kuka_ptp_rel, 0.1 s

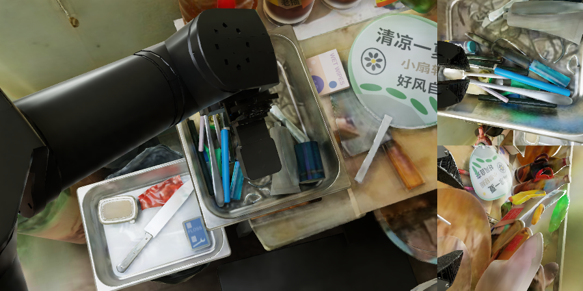R joints 23 -24 -71 -152 3 75 96, 267 -438 278, 75 32 -58, 39 -92 -2, 92. L joints 63 128 45 -116 -25 -14 -57, 429 224 85, 22 8 -97, -8 100 6, 12. Camera 167 290 757, 27 -8 -96, -24 -97 1

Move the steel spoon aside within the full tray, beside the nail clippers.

L: PTP_REL {A1 0.73, A2 1.53, A3 -0.17, A4 1.01, A5 -0.18, A6 -0.06, A7 -0.22}
L: GRIP(12.3)
